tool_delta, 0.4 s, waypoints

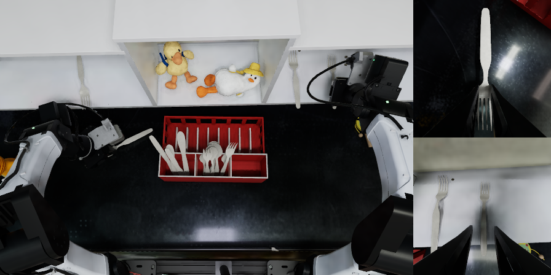R 346 709 339, 3 78 63, 100 1 -6, 33. L -293 819 194, 39 91 15, 49 -6 -87, 18. Camera 848, -2 96 27, 100 2 0

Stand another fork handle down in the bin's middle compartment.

R500500500500500500499 L511492480507500503496
